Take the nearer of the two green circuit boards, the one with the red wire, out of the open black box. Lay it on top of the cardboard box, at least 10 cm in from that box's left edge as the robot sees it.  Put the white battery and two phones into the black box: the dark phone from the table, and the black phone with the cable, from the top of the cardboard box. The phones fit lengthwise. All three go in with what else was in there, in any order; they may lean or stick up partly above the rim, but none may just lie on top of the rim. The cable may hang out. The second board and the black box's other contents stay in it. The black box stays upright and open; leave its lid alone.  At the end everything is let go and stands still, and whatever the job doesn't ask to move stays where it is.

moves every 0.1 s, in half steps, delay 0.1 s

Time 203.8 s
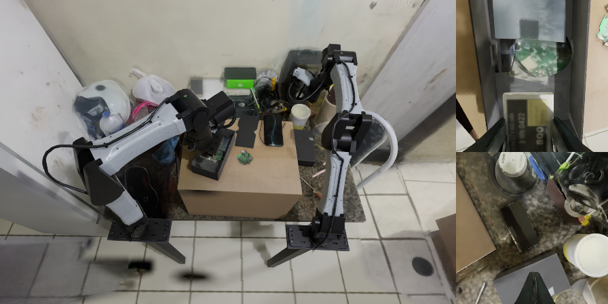C560 R572675421463590523548497588000 L484659347506598517593500464033

R501430490514504503500
R501434492514502503500
R501444492510502503500
R500468496506500505500
R500490498
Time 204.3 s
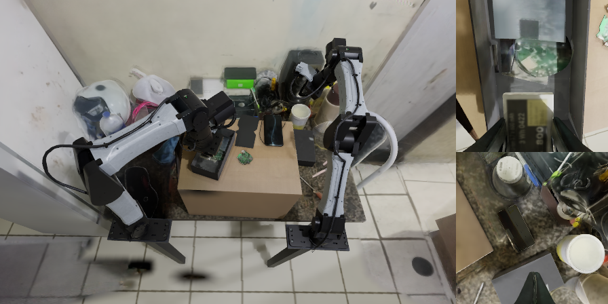C560 R572667420463588528550493587000 L484659347506598517593500464033

hold
hold
hold
hold
hold
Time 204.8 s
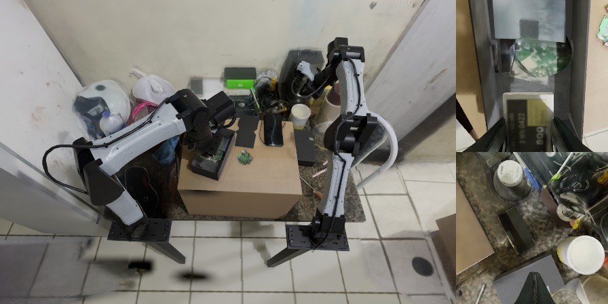C560 R572666420462588529550494587000 L484659347506598517593500464033

hold
R500526502500492498540 L501522494494498503500
R498550502498484498540 L499544490487494505500
R498576504498474496540 L499558486483494506500
R500588504498468496540 L499560486481492508500
R500596504498464496540 L501560486481490508500
